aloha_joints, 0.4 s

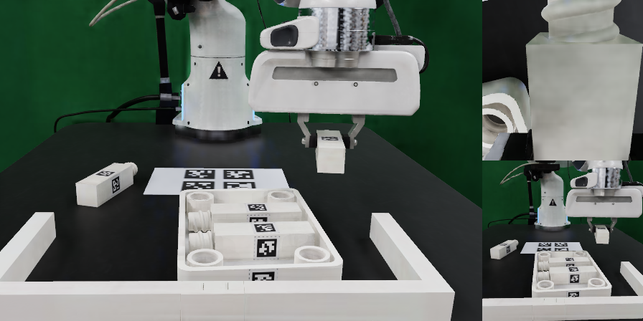R joints 17 15 -3 -147 2 163 70, 439 112 97, 2 1 -100, 23 97 2, 30. Camera 1019 -65 239, -95 11 -28, 11 99 2
[0.303, 0.265, -0.049, -2.557, 0.042, 2.846, 1.220, 0.37]

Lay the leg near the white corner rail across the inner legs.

[0.197, 0.353, -0.046, -2.396, 0.035, 2.753, 0.988, 0.19]
